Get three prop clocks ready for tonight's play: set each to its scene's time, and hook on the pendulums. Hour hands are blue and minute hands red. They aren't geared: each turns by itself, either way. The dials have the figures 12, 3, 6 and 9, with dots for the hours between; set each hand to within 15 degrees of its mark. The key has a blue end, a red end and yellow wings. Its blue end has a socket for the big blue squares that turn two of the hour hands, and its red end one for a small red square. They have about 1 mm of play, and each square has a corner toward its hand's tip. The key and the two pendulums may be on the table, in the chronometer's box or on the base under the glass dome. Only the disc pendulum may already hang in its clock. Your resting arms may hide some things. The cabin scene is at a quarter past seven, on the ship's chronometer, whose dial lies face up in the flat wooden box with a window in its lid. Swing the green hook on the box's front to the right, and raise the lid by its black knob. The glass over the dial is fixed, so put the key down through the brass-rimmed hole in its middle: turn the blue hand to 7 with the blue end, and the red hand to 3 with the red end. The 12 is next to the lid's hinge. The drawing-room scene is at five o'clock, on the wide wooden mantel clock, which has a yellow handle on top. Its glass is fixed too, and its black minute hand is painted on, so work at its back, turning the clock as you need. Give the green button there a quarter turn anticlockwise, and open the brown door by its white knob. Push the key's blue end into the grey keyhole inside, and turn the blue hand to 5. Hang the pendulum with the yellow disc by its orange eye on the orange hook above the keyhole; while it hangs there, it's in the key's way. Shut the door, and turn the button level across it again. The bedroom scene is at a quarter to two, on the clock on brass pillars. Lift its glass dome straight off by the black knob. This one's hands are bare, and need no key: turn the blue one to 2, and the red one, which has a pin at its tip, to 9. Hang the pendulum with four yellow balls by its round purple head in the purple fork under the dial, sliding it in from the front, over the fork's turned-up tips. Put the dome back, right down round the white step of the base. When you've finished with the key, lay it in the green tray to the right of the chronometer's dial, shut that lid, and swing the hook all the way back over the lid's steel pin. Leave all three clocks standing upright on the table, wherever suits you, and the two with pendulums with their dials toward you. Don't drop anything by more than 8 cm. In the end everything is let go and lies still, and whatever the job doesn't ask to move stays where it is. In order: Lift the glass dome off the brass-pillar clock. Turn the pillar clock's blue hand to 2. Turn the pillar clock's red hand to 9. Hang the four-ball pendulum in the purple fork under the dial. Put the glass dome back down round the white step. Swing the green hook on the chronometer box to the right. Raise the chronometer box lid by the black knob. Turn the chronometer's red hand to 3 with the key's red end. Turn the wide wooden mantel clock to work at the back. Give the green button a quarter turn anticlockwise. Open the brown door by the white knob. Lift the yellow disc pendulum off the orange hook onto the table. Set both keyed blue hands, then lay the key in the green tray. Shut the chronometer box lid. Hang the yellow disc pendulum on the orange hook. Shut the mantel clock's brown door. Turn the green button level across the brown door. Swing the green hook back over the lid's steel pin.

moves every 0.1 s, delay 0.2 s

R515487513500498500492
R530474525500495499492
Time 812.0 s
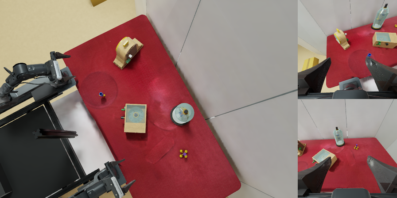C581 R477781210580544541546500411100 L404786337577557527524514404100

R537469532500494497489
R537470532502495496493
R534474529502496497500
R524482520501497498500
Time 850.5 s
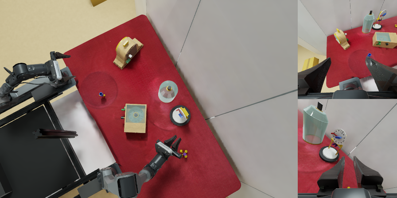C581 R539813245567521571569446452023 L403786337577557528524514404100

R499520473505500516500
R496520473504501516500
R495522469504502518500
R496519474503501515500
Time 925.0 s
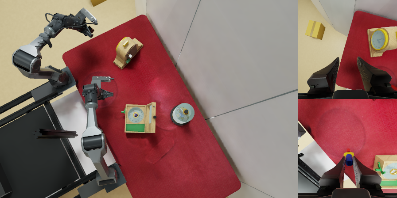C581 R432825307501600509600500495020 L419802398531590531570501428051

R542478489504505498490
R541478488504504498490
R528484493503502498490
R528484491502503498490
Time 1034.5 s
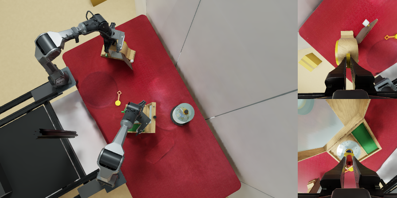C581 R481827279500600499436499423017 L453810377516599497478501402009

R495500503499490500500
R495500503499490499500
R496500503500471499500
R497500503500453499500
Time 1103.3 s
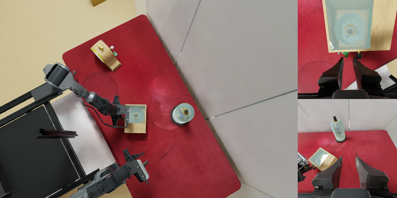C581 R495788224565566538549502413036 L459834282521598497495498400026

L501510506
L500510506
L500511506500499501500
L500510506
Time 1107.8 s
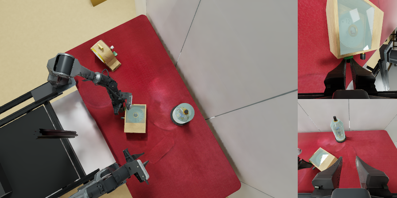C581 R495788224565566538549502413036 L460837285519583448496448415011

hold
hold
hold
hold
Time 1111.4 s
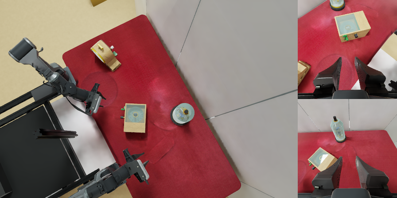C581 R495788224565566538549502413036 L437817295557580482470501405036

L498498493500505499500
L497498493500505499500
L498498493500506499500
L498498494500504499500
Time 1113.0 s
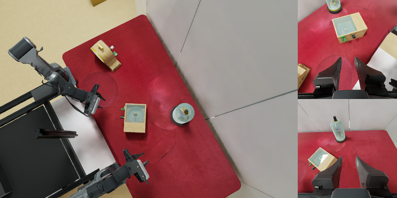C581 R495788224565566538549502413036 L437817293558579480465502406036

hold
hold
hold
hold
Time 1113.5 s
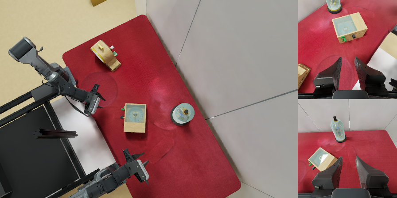C581 R495788224565566538549502413036 L437817293558579480465502406036

done
